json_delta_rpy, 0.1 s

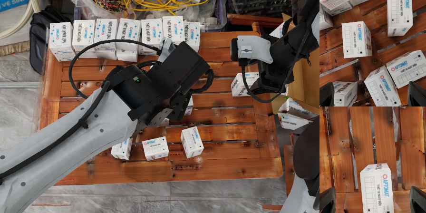R 405 -197 95, -11 36 -93, 99 7 -9, 77. L 333 10 128, 47 -1 -88, -25 -96 -12, 77. Camera 100 -15 703, 32 3 -95, 10 -99 0

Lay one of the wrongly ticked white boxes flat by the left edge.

{"right": {"grip": 0.79}, "left": {"position": {"x": -2.0, "y": 3.6, "z": 0.4}, "rotation": {"roll": -0.4, "pitch": 0.1, "yaw": -3.9}, "grip": 0.79}}
